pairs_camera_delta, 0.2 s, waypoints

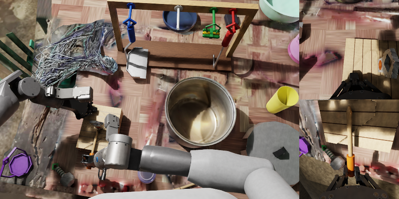R -194 212 855, -46 32 83, 88 29 38, 14. L -194 38 928, 64 25 72, 1 94 -34, 0. Camera 967, 0 -35 -94

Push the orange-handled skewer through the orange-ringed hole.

R: position x=+2 y=-10 z=+4 rotation rx=+0.0 ry=+0.1 rz=+0.4 grip=-14 | L: position x=+0 y=+5 z=+2 rotation rx=-0.6 ry=-0.6 rz=+0.0
